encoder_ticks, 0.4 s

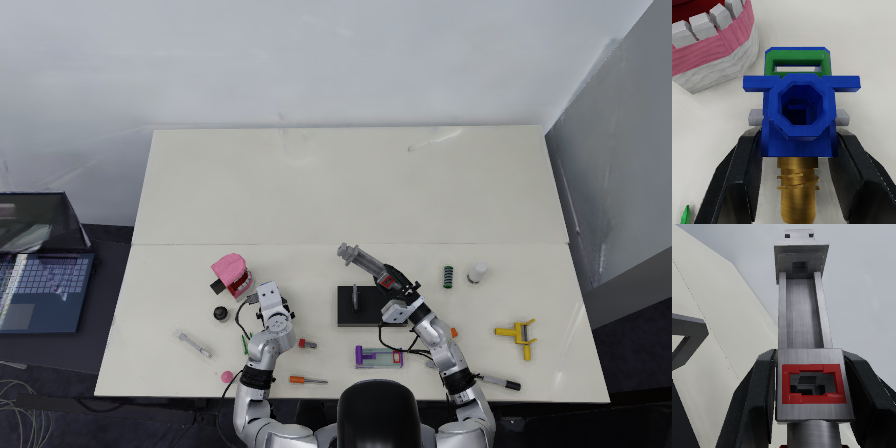R joints -19 -22 16 -4 -18 -11 13, 362 -44 158, 77 64 9, 38 -56 74, 34. L joints -23 34 -3 -10 -75 55 61, 338 218 34, 67 21 -71, 32 -95 1, 36. Camera -9 57 1138, 45 0 -89, -2 -100 -1
1831,1792,2228,2006,1845,1928,2198,34,1782,2436,2010,1933,1194,2677,2739,36

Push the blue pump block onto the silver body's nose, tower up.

1768,1569,2141,2078,2193,2036,2650,0,1782,2436,2010,1933,1194,2677,2739,0
